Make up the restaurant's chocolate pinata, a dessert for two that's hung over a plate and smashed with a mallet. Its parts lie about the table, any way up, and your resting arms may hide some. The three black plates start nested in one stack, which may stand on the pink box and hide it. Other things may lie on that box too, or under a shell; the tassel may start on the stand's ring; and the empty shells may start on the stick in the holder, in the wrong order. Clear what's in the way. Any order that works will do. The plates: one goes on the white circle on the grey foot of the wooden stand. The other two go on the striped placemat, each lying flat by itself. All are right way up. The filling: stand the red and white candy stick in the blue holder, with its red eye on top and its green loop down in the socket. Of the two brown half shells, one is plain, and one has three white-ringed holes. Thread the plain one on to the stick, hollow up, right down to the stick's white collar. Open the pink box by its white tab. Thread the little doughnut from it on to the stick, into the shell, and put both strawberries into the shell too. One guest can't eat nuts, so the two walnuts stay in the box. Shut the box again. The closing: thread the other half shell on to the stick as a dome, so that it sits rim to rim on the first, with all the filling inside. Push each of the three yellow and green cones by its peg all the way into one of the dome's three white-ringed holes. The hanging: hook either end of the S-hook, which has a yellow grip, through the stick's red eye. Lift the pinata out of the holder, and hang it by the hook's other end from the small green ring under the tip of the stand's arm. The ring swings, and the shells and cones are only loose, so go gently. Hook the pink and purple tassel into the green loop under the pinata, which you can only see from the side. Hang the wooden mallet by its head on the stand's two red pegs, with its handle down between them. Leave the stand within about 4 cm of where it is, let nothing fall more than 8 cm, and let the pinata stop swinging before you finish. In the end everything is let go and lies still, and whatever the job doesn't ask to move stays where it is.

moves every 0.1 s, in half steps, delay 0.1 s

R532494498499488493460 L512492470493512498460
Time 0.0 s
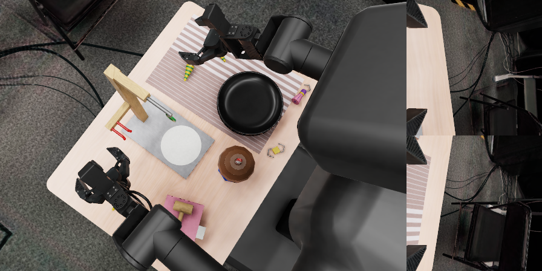C578 R486730377426557535542498591108e605665313 L422734284440559554568502574108e524667198

R564488498500476484460 L526484442488524494460
R610478508503464475460e607452581 L538474402478538492460
R632472503502454470464e620428599 L549468381474548490462e454434353
R643470507504450466479 L547464369471550492478e445412352
R642472503504450466488 L553468370470550491488
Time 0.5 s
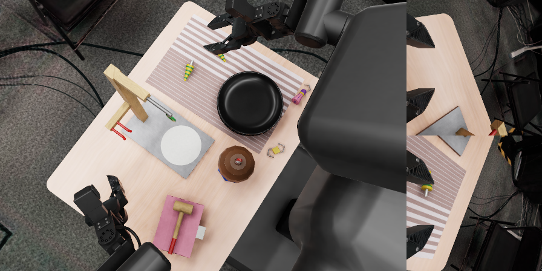C578 R508726375430570513513495599058e623655326 L431728264462571559587506549058e518657177

R641472504504450466495 L554468371470550488500
R642474503503450468500 L551468371470550488500
R636474502503452468500 L549468378473548491500
R631478502503456468500 L550472382474546490500
R592484501503468478500 L536482413481532492500
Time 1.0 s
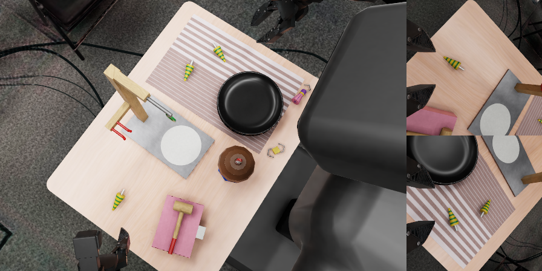C578 R542719374452587486469498595050e642630344 L445719233495587549600503505050e507631152

R561490503502480486500 L518490442486518495500
R528496501501490494500 L512498473493508498500
R508498504 L503500490
hold
R501498504
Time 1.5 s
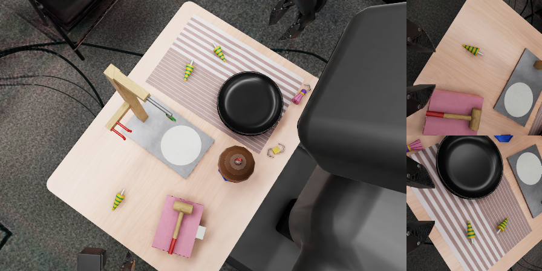C578 R553718374461590482457500590050e645621347 L448718223503591542600500492050e505622147

R501498504
hold
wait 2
L530518509493506501489
L558536518484510500489
L597558536476516498492
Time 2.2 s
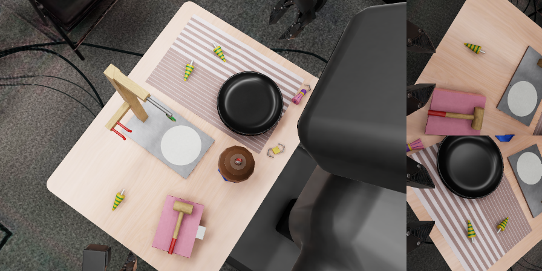C578 R553717374462590482457500590050e645621347 L452720224504592538600500490045e504623148

L613568544472520499500
L622568549473522498500
L612564549474522500500
L582544543483516498500
L554526534492510496500
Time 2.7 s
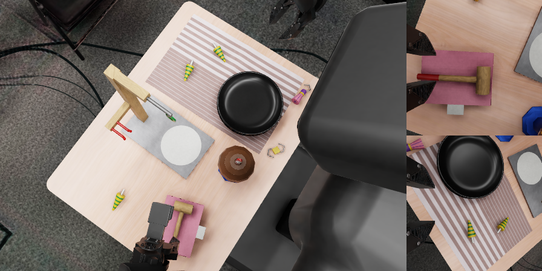C578 R553717374462591482457500590050e645621347 L478737231508599513597496475040e495632157

L518512516
L508506507
hold
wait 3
L501520507488502504500
L502540509478502507500
